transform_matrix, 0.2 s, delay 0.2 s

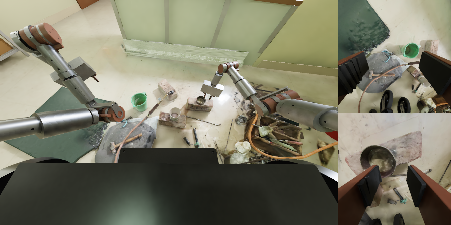R 700 -318 198, 0 0 -100, -41 -91 0, 38. L 589 442 465, 30 -1 -95, 60 -77 19, 72. Base. Camera 154 -1 930, 48 0 -88, 1 -100 1
right matrix: 0.913 -0.407 -0.002 0.700 -0.407 -0.913 -0.003 -0.318 -0.001 0.004 -1.000 0.198; gripper: 0.038
left matrix: 0.739 0.604 0.298 0.589 0.634 -0.774 -0.005 0.442 0.227 0.193 -0.955 0.465; gripper: 0.072
base: 0.000 0.000 0.000

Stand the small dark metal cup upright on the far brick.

right matrix: 0.914 -0.406 0.001 0.702 -0.406 -0.914 -0.003 -0.319 0.002 0.002 -1.000 0.206
left matrix: 0.739 0.603 0.299 0.589 0.633 -0.774 -0.004 0.442 0.229 0.192 -0.954 0.465
